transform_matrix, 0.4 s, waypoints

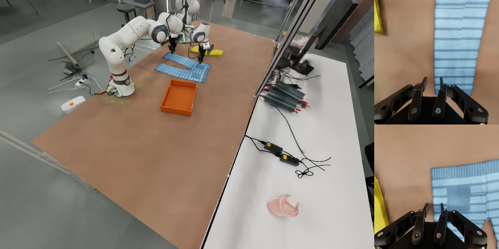R 361 185 17, 1 3 -100, 8 -100 -3, 39. L 25 184 23, 0 0 -100, 5 -100 0, 40. Camera 873 -1142 877, -24 53 -81, 88 48 5
right matrix: 0.996 0.083 0.013 0.361 0.082 -0.996 0.034 0.185 0.016 -0.032 -0.999 0.017; gripper: 0.039
left matrix: 0.999 0.046 0.002 0.025 0.046 -0.999 -0.002 0.184 0.002 0.002 -1.000 0.023; gripper: 0.040

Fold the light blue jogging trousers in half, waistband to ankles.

right matrix: 0.996 0.084 0.014 0.360 0.083 -0.996 0.025 0.184 0.016 -0.024 -1.000 0.018; gripper: 0.000
left matrix: 0.999 0.047 0.001 0.022 0.047 -0.999 0.005 0.177 0.001 -0.005 -1.000 0.015; gripper: 0.000
